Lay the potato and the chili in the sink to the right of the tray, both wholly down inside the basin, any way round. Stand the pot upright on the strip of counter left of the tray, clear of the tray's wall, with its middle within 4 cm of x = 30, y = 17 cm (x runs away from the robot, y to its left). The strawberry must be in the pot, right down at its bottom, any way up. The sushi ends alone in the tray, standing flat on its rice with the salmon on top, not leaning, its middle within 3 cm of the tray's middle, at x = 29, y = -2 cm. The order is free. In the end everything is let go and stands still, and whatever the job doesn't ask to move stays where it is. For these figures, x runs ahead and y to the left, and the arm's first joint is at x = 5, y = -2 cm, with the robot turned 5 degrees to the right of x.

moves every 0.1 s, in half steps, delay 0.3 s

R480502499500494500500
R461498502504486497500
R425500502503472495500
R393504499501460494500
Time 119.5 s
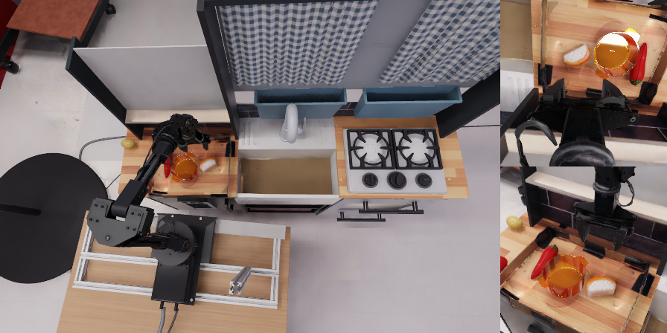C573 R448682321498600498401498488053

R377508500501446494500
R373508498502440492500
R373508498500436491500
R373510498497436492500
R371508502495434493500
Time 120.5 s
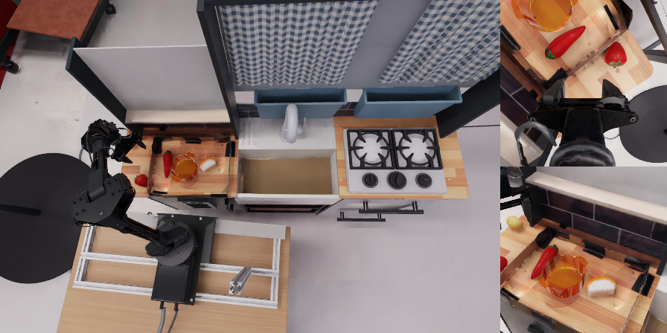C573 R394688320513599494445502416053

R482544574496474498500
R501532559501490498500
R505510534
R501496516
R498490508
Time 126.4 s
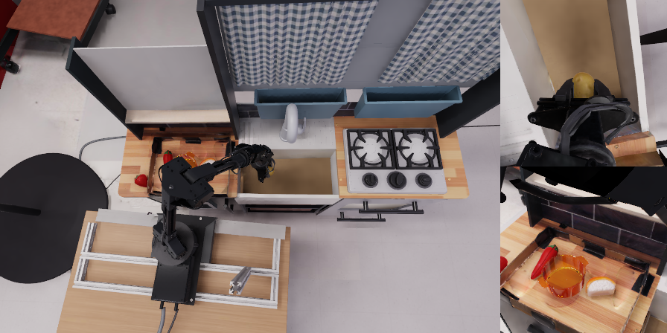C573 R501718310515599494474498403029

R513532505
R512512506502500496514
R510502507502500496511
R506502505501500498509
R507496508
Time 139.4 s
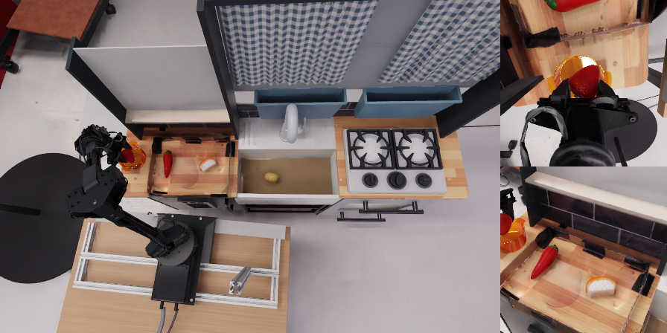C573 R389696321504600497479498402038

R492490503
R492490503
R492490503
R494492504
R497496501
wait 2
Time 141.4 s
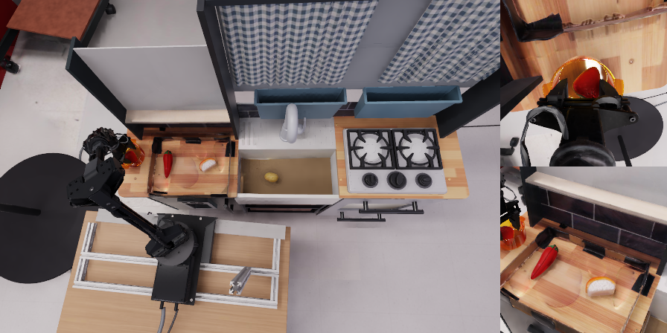C573 R387704324500600500479501402045

hold
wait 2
R510482498
R521462498
R547458495498534499508
R565458495500566500508
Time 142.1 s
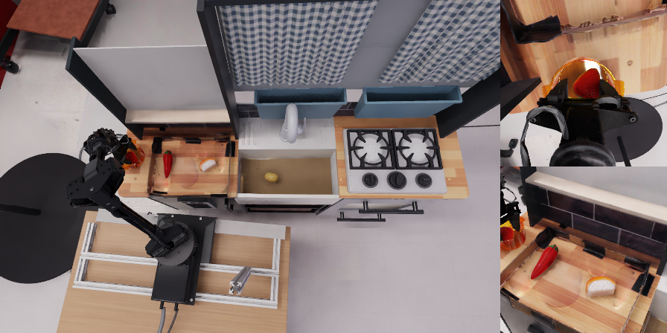C573 R388704323501600500480500402044

R570474495501586498505
R564484494501592498500
R559490494502592501500
R559492494502592501500
R563496496503590499500
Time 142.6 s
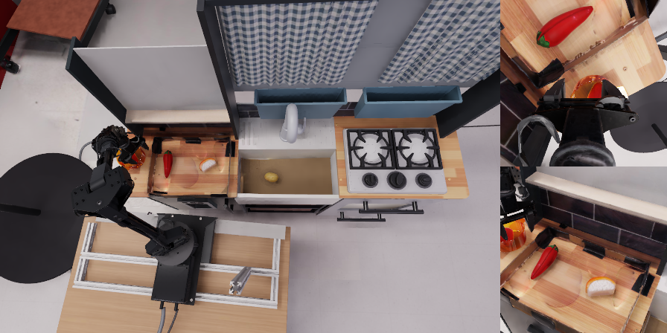C573 R401697321502600498431500428052

R564498497503590499500
R555510497500560500500
R544520498500530500500
R525516499500514500500
R510506498500506500500
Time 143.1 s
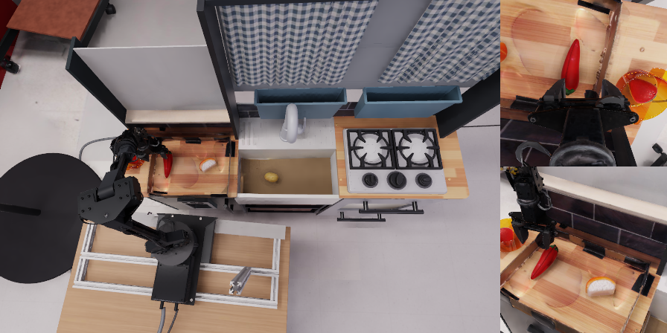C573 R415697320501600498400501493052

hold
hold
hold
hold
R502522501
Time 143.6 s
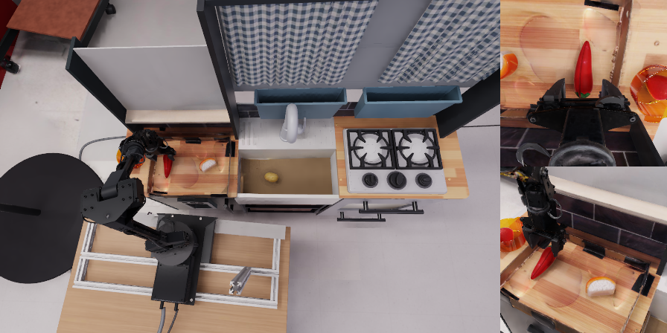C573 R418699320501600499400501498052

R502544501
R503548495
R504544493
R502524496498502499460
R501510498498502499460
R500502500500502500461
R500502500500500500472
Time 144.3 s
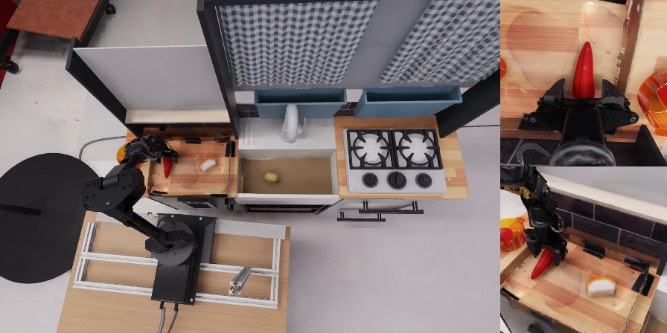C573 R418707320501600500400501498039

R501502498498500499472
R500502500498500499472
R500502500
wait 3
R507478499
R514456498
R555440499502492501490
R592432500506482501490
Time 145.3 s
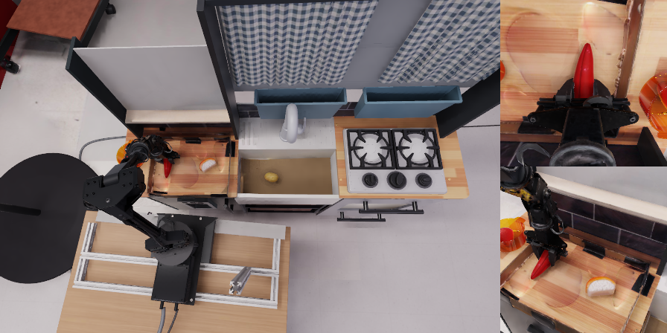C573 R419707319501600498400501499028

R620450498506478501490
R633468490504474502490
R635480486502474501490
R635482486502472501490
R636480489502468501490
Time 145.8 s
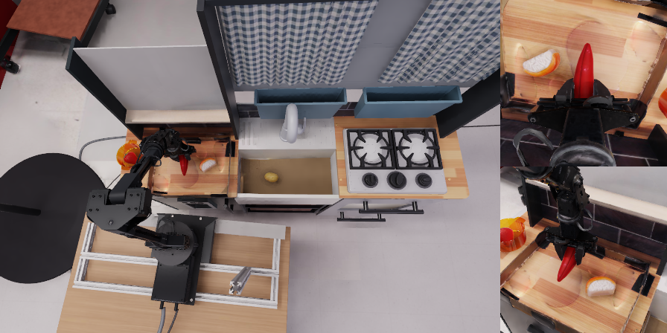C573 R441697318501600498402501478028

R638480490504468500490
R633496490503470499490
R632514489502470501490
R599560490500472500490
R569598493500474500490
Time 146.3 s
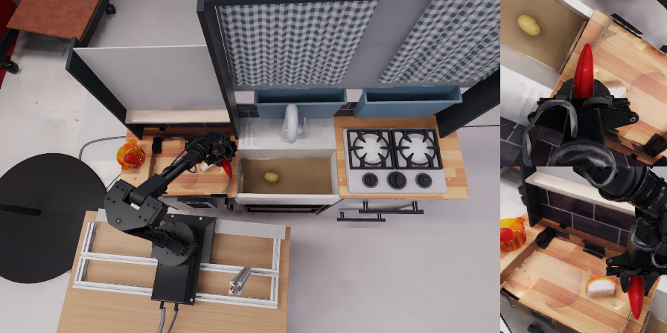C573 R473694314501600498415500447028

R532622498499478502490
R511626501499486502490
R502608501499492502490
R499590502
R502558505
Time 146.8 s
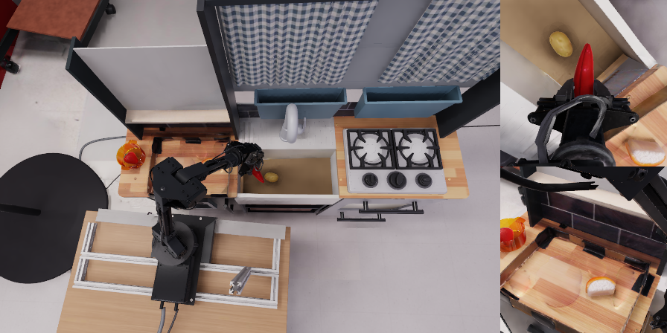C573 R488717312500600498428498430028

R502536505
R503512508503498499514
R504500509503498499511
R504494509504498497509
R504494506
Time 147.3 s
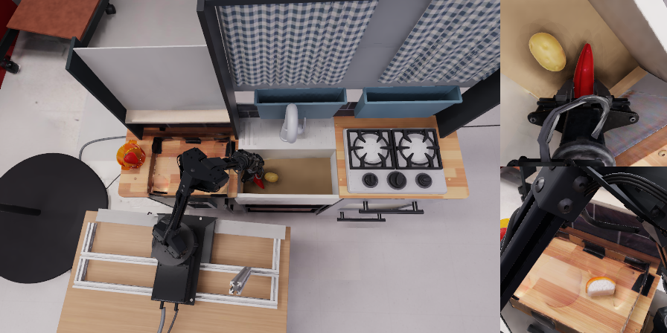C573 R487732311498600496429496430029

R504494509
R504494506
R504496506
R503498504
hold
hold
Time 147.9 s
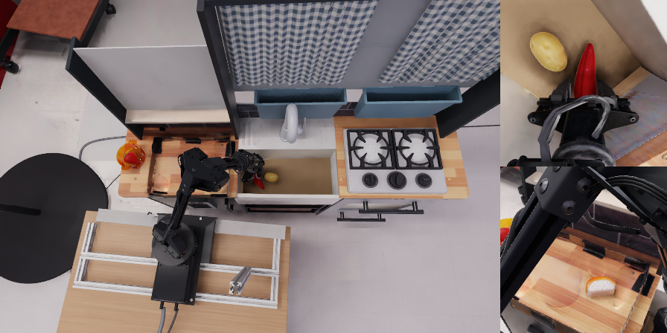C573 R488732312498600497429497430038

hold
R500474500
R499450497
R497408496
R497376496
R498364495501526498500
R499368493501552498500
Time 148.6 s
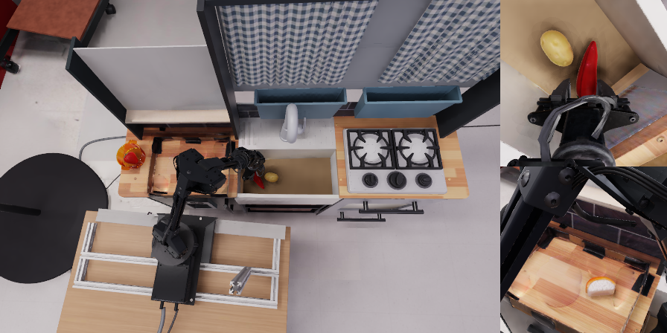C573 R489723313499600499429498429038

R475404496499572497515
R453432500500590496515
R428468501498588499508
R411488504497588501500
R407500502497590501500
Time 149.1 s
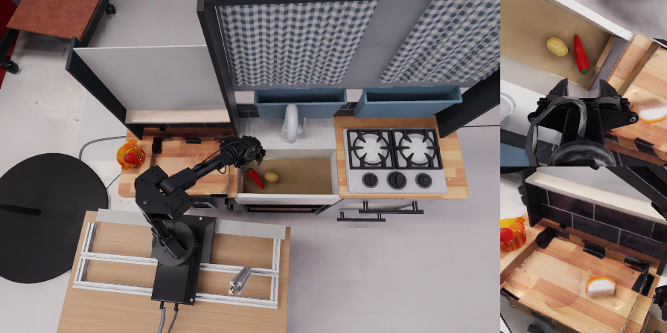C573 R485696313500600501402500478051

R411500504498586499500
R403498505498586499500
R394498504498584499500
R418516503498552499500
R446536500499522497500
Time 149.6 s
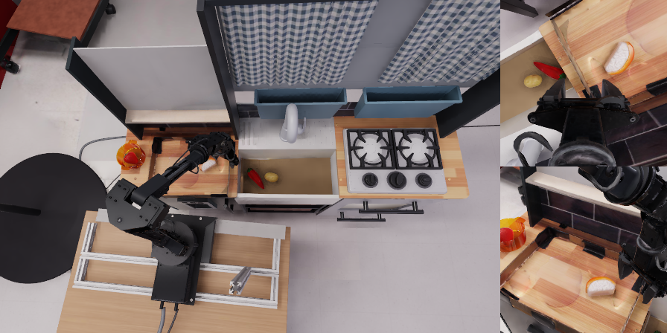C573 R463694315498600499422499562052

R476528494498510499500
R489514490
R497506492
R499504493
R499504493
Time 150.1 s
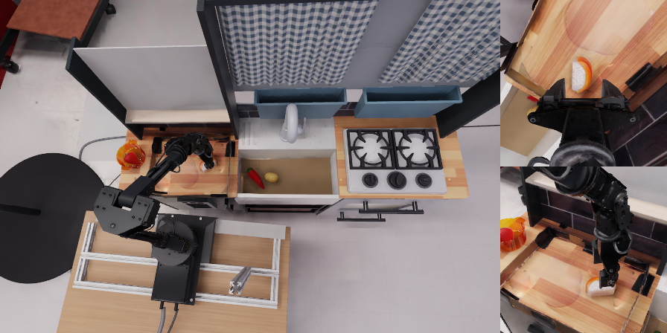C573 R451697317500600501441499581052

R498504495
R497504496
R498504495
R499502497
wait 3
R500518500
R500534500
R499540497
R499536497
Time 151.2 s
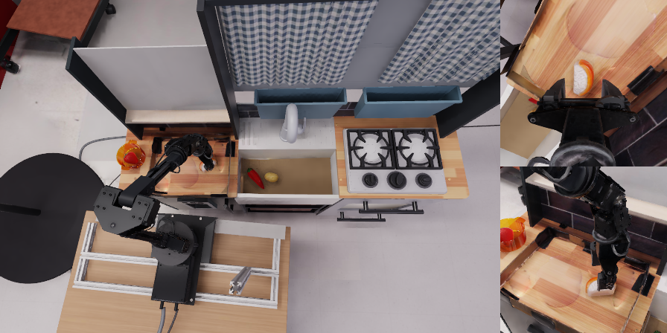C573 R451698316500600501441499581052

R499520497498498499460
R499508497498498499460
R500500500500500500461
R501500498500502500470
R500500500500500500470
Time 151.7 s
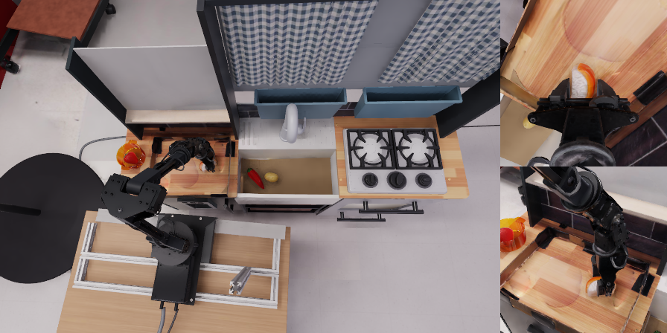C573 R451705316500600500440500580031

R501500498500500500470
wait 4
R488484501501498503490
R477468502500496504490
R467474499502468530490
R463484501511444553490
R470494502518444561490
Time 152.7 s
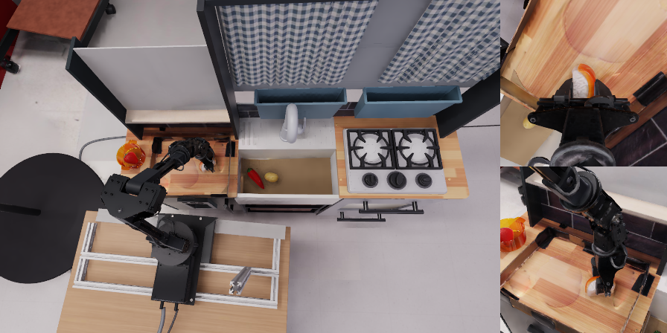C573 R450704315500600498439501579031

R479498501521444565490
R480502499528448564490
R480504503534452565490
R483506503531464554490
R484510505529472544490
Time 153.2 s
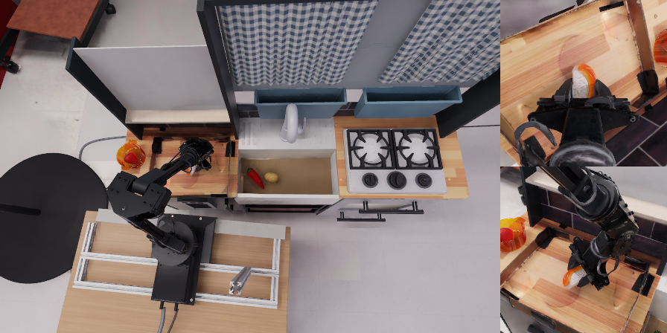C573 R439702313447585499419450530031

R488518505517486524490
R492524507504500509490
R497512505
R502504505
R503504504
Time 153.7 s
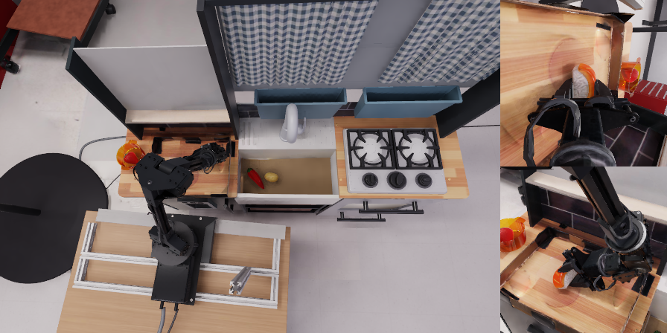C573 R434704313423564499436423502031

R503504504
R503504504
R503504504
R501504503
R501504503
R505502503501500498514
R510502503
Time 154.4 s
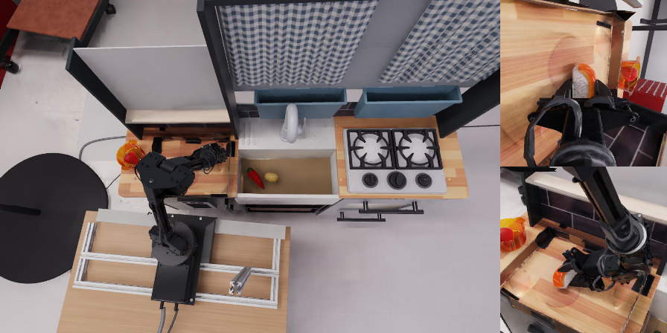C573 R434704314423563499437423502031

R513504500499500493500
R517502502500502487495
R519504503501500476500
R520502501499500466500
R515496501499500462506
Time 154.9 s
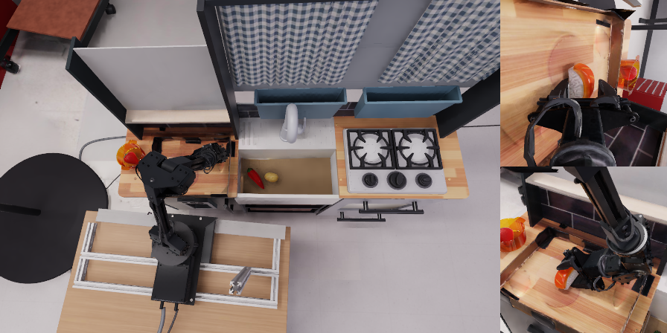C573 R435705314424564500436424502040

R511492501503498459506
R508478502503496459500
R503464499500496460500
R501448498502496461500
R497436501504496462500
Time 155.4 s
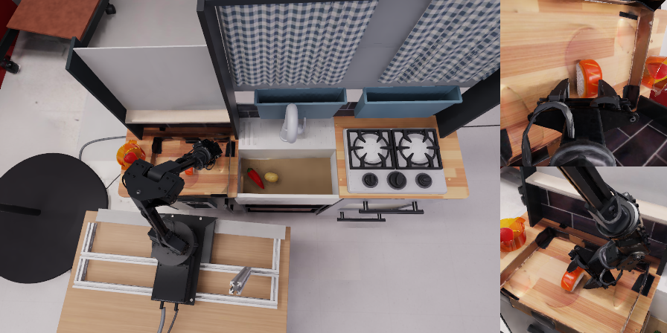C573 R440705316449586501414449504042

R499430502504496462511
R497432501504496462511
R497444501503496468507
R496458500502494474500
R497476501501496485500
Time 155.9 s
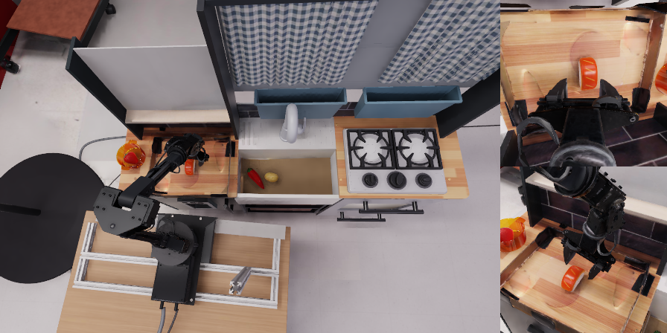C573 R441694314483598497402483506052

R496486503503498495500
R497490501
R500490500
R500492500
R500490500
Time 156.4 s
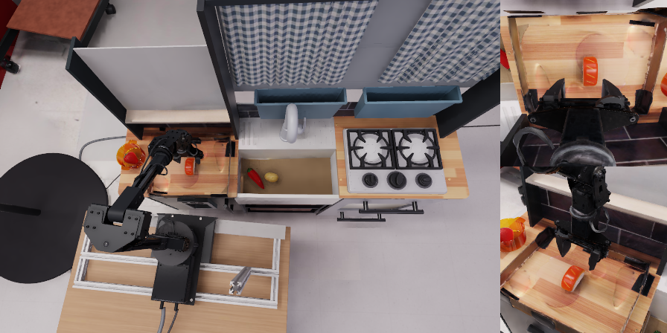C573 R441689314494600497400494503052

R500492500
hold
hold
hold
hold
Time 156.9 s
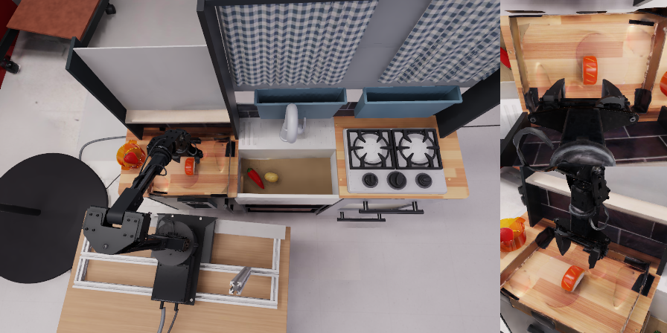C573 R441688314494600498400494503052

hold
hold
hold
hold
hold
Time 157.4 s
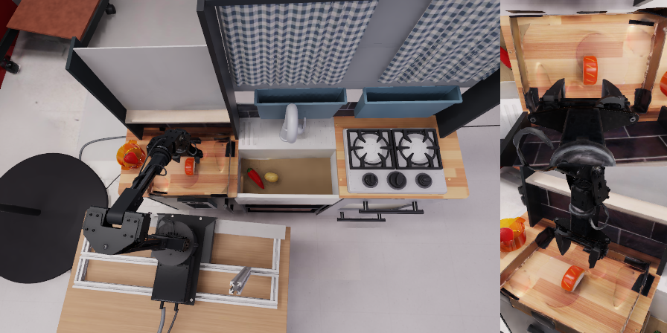C573 R441688314494600498400494503052

hold
hold
hold
hold
hold
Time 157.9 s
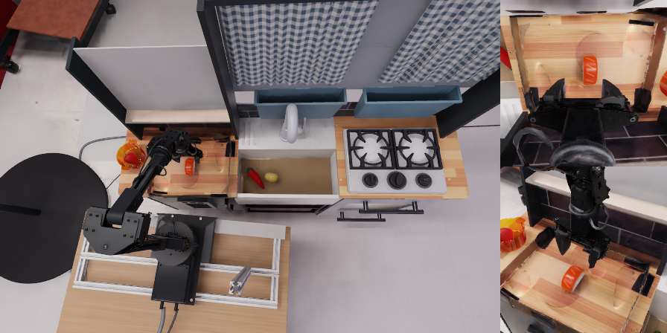C573 R441688314494600498400494503052

done
